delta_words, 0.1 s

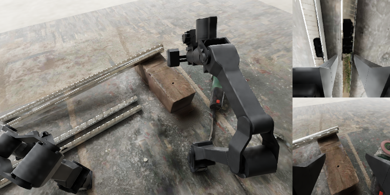R 162 428 498, -10 64 76, 99 -1 14, 86. L -421 688 164, -1 100 0, 55 1 -84, 34. Camera 709, 0 82 57, 100 -1 0

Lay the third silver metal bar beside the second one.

R right 0 L right 2 up 36 away 7 tipaway 0 open 1
